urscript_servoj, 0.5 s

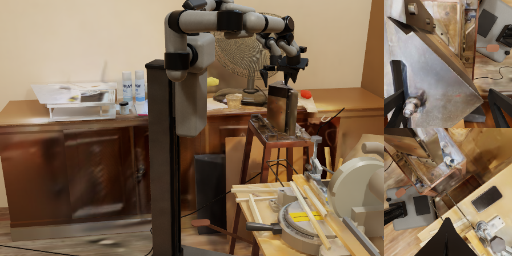R joints -95 25 -74 -100 74 55 -24, 436 100 425, 7 40 -91, 98 -18 0, 0. L joints -107 86 -110 -116 37 34 -50, 331 305 345, 10 -19 -98, -88 -47 0, 89. Torso joints 720. Base. Camera 639 -1745 879, -31 89 -34, 94 33 0
servoj([-1.6534, 0.4309, -1.2938, -1.7457, 1.2915, 0.9582, -0.4121]) # right
rq_move(255) # right
servoj([-1.8737, 1.5058, -1.9134, -2.0315, 0.6393, 0.5935, -0.8666]) # left
rq_move(2) # left
set_torso([0.720])
set_base([0.000, 0.000, 0.0000])

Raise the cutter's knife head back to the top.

servoj([-1.8562, 1.4989, -1.9187, -2.0257, 0.6429, 0.5804, -0.8413]) # left
rq_move(25) # left
set_base([0.000, 0.000, 0.0002])
